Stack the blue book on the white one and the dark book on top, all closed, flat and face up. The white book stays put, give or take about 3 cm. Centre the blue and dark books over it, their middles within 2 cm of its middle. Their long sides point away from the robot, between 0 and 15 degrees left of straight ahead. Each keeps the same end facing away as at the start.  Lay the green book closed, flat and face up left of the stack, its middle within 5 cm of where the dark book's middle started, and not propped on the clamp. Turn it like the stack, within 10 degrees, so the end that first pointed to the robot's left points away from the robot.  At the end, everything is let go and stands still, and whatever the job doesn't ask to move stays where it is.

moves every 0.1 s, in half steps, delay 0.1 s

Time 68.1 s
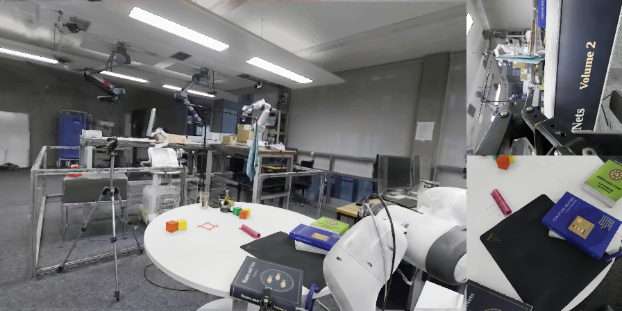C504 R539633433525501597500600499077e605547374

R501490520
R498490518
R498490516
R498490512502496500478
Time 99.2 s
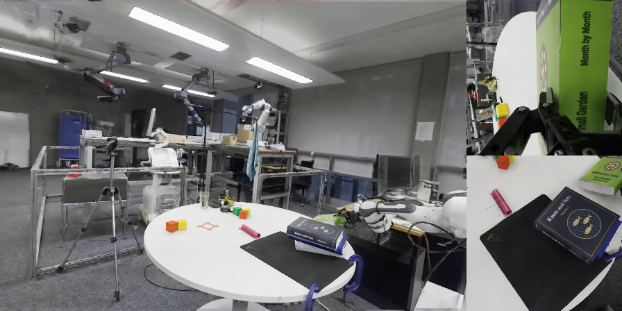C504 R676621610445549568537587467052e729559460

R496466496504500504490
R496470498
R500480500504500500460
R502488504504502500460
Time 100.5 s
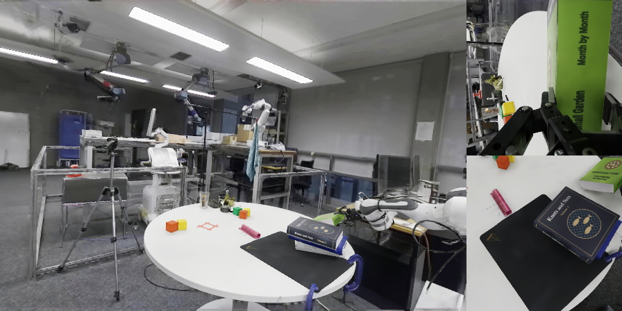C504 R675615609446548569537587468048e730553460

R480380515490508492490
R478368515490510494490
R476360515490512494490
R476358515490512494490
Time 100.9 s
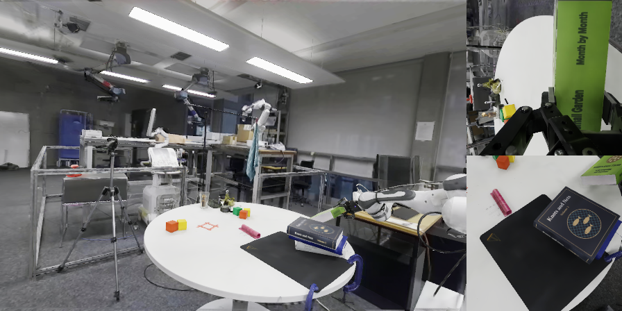C504 R674602610450554567541583463048e729539461

R478360515490512494490
R480362515490512494490
R482364516490514494490
R484364516490514494490
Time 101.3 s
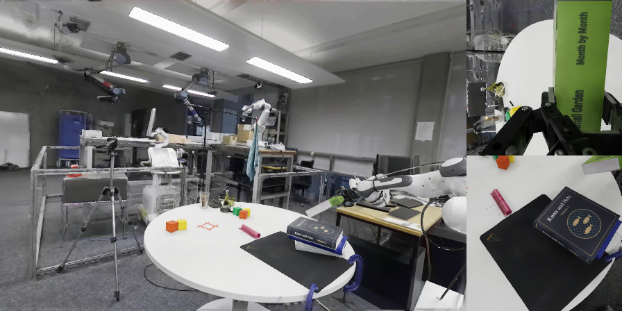C504 R671586611455560566544579458048e725523462

R485362518492514494490
R489392518496512496490
R495422518498510498490
R498450518500508502490
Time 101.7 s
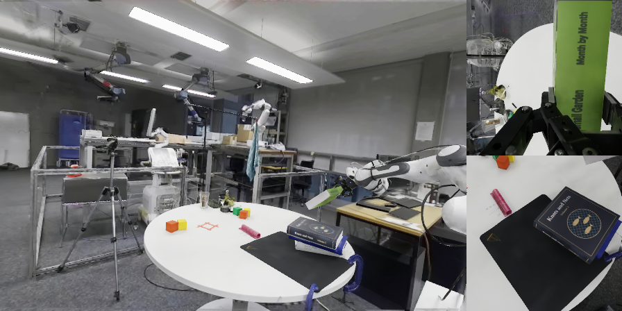C504 R669573611460564565546576453048e720513461

R502466518500508504490
R504470518502508506490
R503466520502506506490
R501462520504506504490
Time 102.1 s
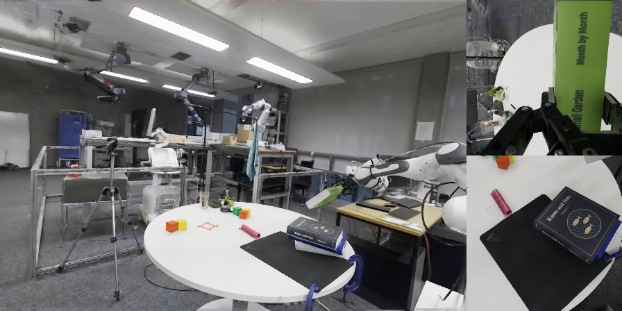C504 R669573611461565565545575451048e719511461

R499464520504504504490
R496472516
R496484512
R498498506
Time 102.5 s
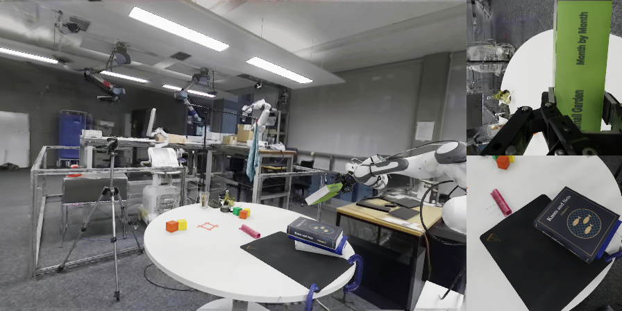C504 R669568613461564567543577452048e718510461

R500508502
R502512500
R502510500
R502508502
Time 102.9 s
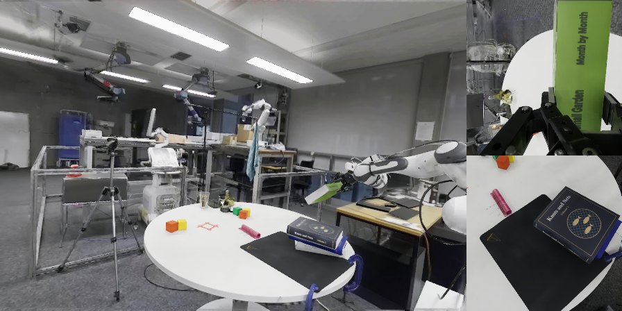C504 R669568613461564566543576452048e718510461

R502506502
R502504502
hold
hold
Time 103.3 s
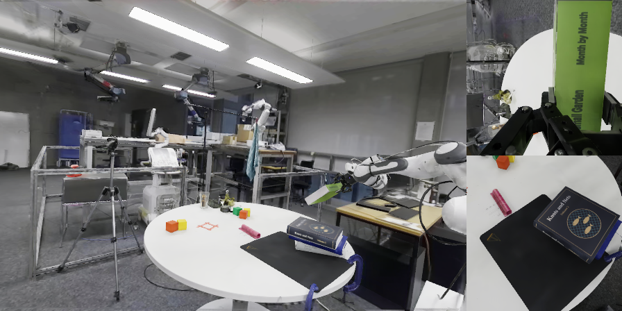C504 R669569613461564566543576451048e718511461

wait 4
R494498496
R488498494502502498490
R474500485500506498490
R459500477498512498490
R439502462496518496490
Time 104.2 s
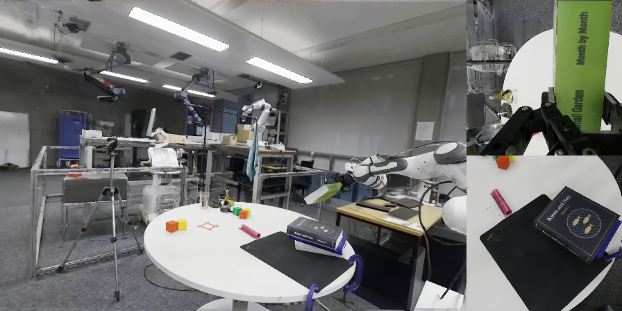C504 R666569614461563567541577452048e716510462

R426502446494524492490
R449498449494520492490
R454492443494524490490
R464488441496528490490
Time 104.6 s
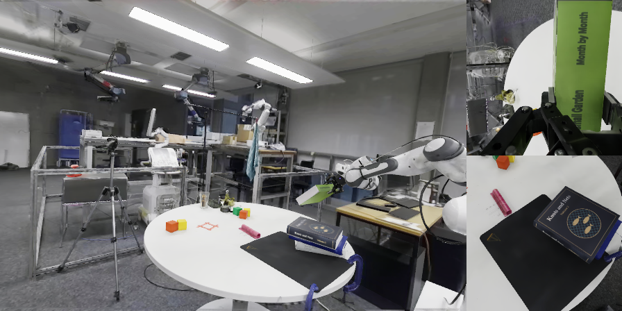C504 R651571609465565568538576447048e706503462

R478488445496528490490
R474484439498530490490
R474480435498530490490
R484478438500528492490
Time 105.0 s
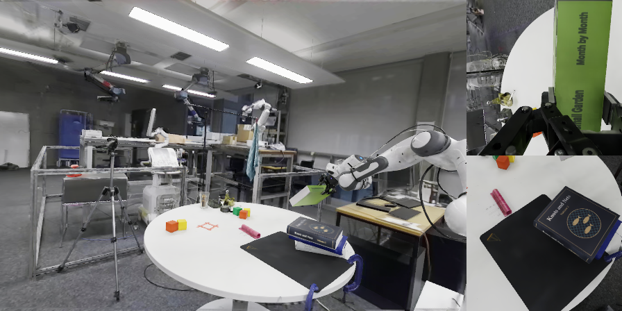C504 R639572603474568569534573441048e691495460

R486476434500528492490
R492472430502528494490
R506472436502528494490
R510472430502528496490
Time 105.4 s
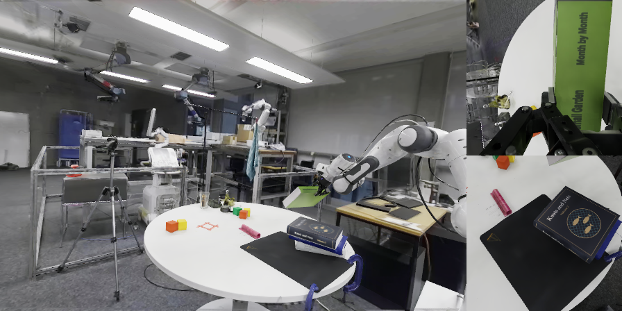C504 R627573595482569570530572437048e675488455

R514470426502526496490
R522470431504526496490
R524468425504524498490
R526466421506524498490
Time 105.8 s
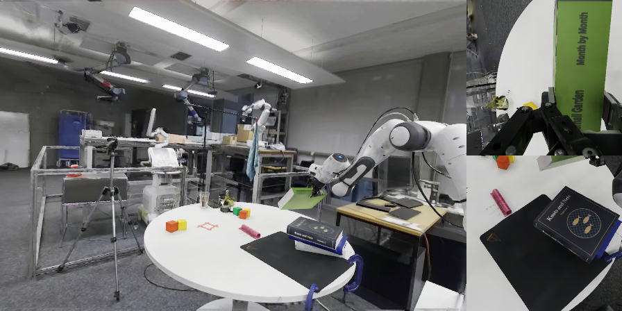C504 R617574585488569571526571435048e661484447

R532466425506522498490
R534464421506522498490
R536464421506522500490
R540462425506524500490
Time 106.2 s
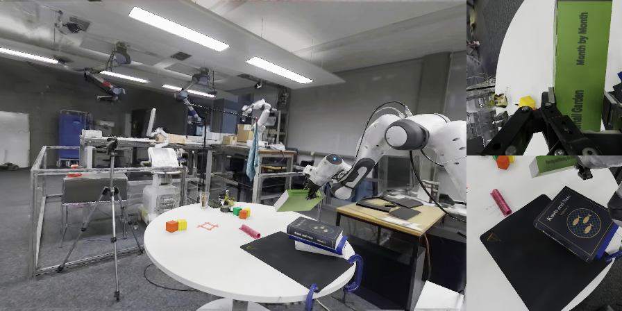C504 R609575572492568573523572435048e650481437

R540462425506524500490
R540460427506524500490
R542458435506524500490
R544458437508526498490
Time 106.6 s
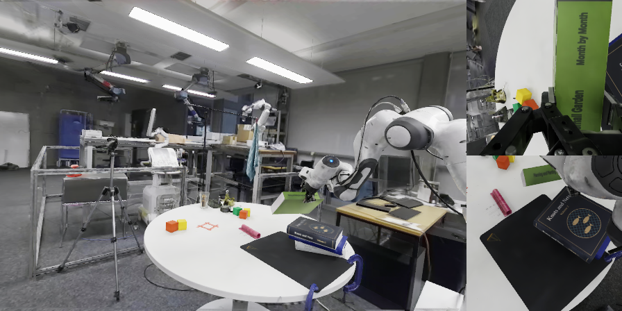C504 R601576558494567574519574435048e642479425

R546456441508526498490
R551454447508528496490
R549454449508528496490
R547454449510528496490e528462431
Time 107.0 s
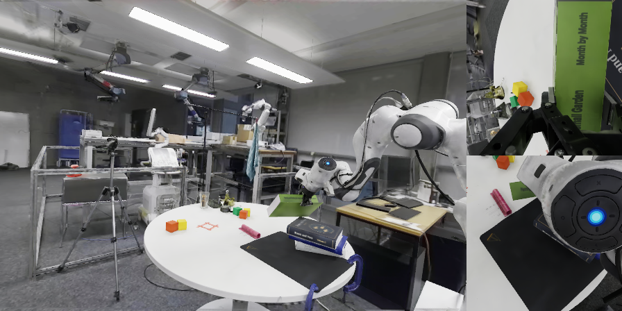C504 R593577545498566575515574435048e638477414

R549452453510526496490e532464437
R547454455510526496490
R545454457510528496490
R545454463510528496490
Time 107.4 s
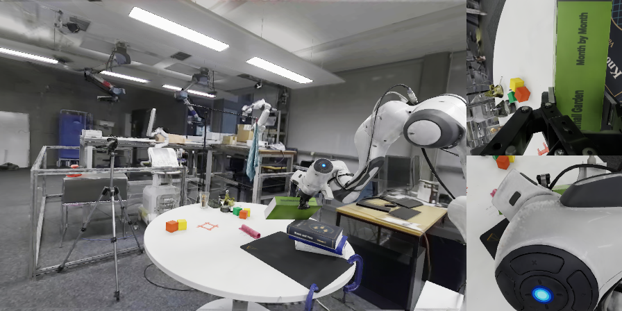C504 R587577531501565576512576436048e637475404

R543454463510528496490
R543454463510528498490
R543454469510528496490
R541454469512530496490
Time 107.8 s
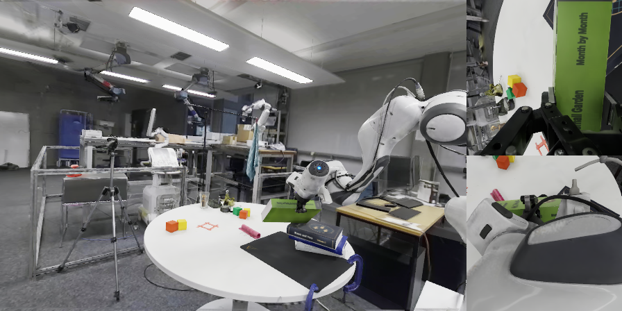C504 R580577518505564577509577436048e639473397

R539454471512530496490
R537454475512530496490
R535456475512530494490
R533456475512530494490
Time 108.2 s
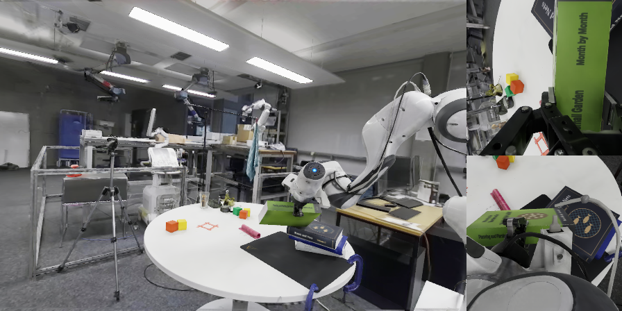C504 R574577505508563577504577437048e641472391

R531456479514530494490e524486493
R527456477514530494490
R521454477514530494490
R519452479514530496490
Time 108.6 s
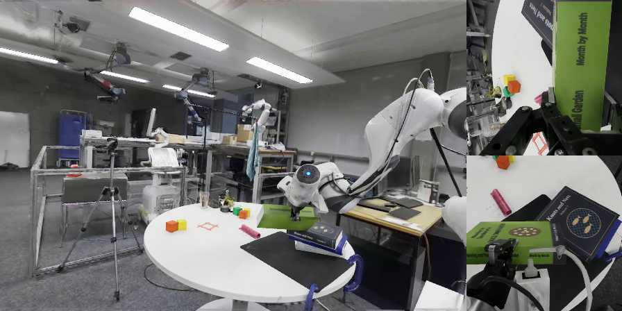C504 R569578493513562577501578437048e641472387

R515452480516530494490
R513446482520530491490
R516442492522530491490
R512446496524532489490
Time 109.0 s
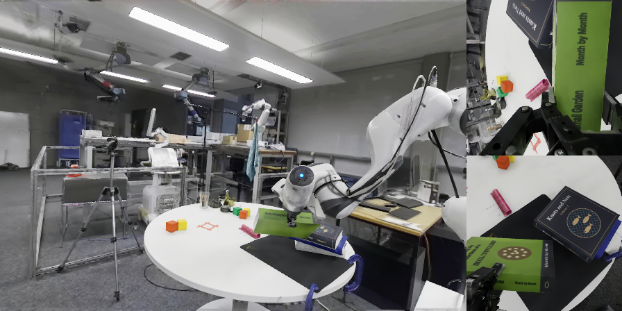C504 R563580478516564575496577436048e640473383

R508450498526534489490
R514452514526532487490
R513462520528534487490
R511470526530538485490
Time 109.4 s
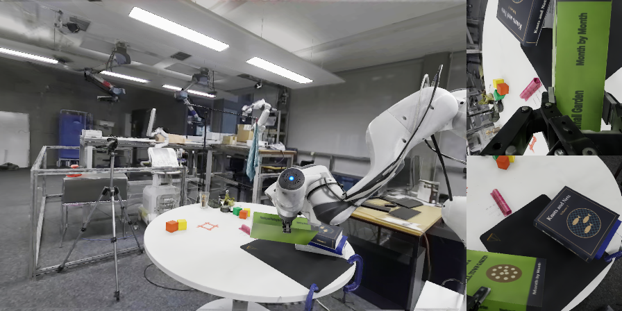C504 R557582467521564574491577436048e636478379

R513484538532544485490
R513496550532548483490e410588486
R518510572532552483490e400604503
R522520587531554481490
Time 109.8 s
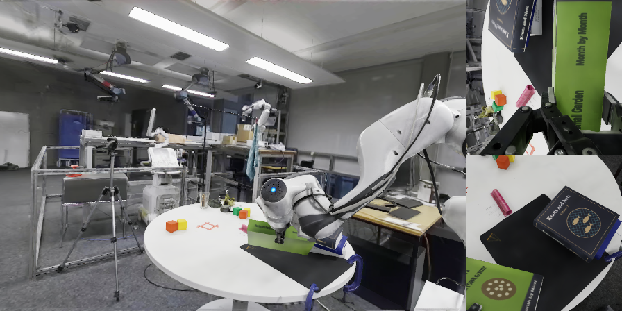C504 R552590461532562571483578439048e626487375

R533494593532544483490
R537492599531542481490
R541484595531542481490
R545478591529544481490
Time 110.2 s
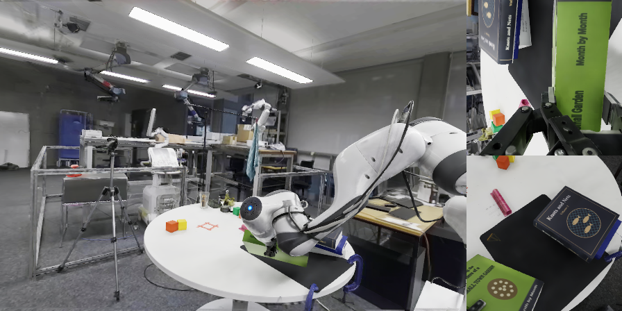C504 R549603465544560567477580444048e615501377

R546460585527536481490
R548454583527534481490
R550448579527532481490
R552444575527532481490
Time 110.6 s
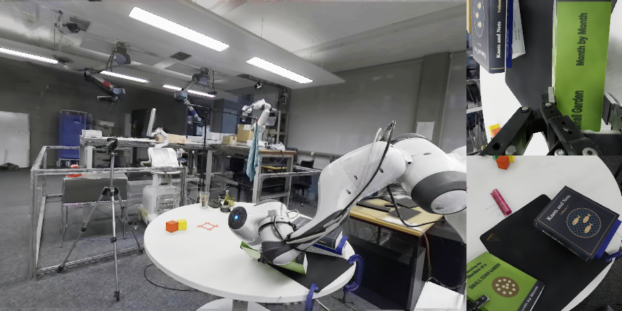C504 R548610468551558564473581448048e609511380

R554444573525530481490
R558446572524528483490
R560452570524526483490
R562456570522526483490
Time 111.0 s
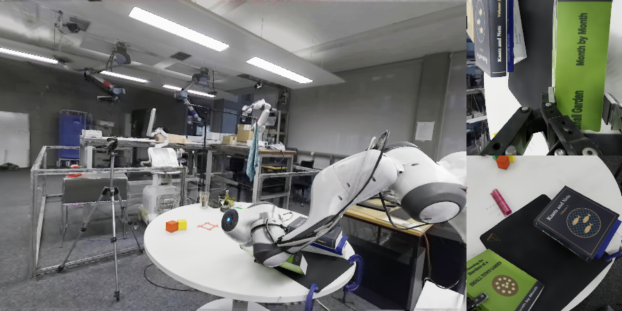C504 R547610469554556562471582451048e607516383

R562460568522526483490
R564464568520526483490
R564462564520524483490
R566462562518522484490
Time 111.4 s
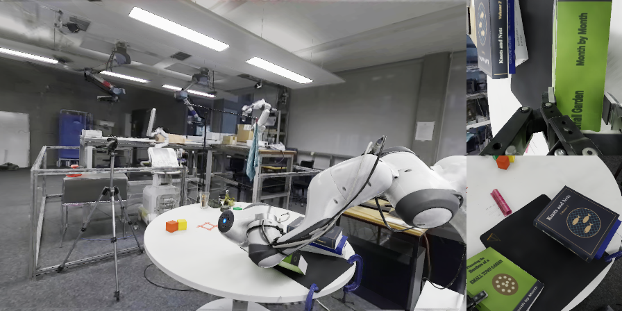C504 R546611470557555561470583453048e606519384

R568460560518520486490
R568460560516520486490
R568458560516520486490
R568458560516520486490
